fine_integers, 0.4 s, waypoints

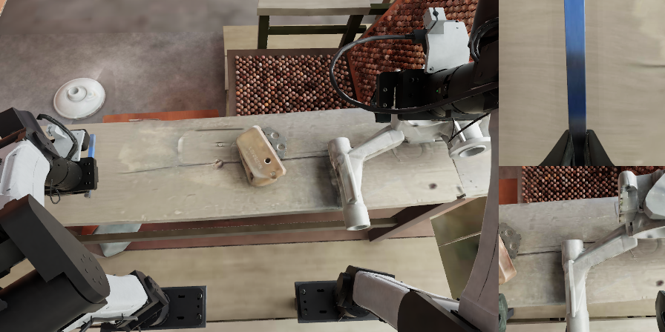R 279 -248 310, 50 -1 -87, 0 -100 1, 98. L 258 354 62, 21 4 -98, 10 -99 -2, 10. Camera -6 17 715, 41 -3 -91, -4 -100 2
27916,-24761,30958,30288,-29,8101,9820,25845,35414,6201,-30857,-1495,-3379,998

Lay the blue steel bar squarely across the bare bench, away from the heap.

27910,-24757,30957,30290,-27,8099,9820,26789,39884,5191,-31246,-481,-3809,0
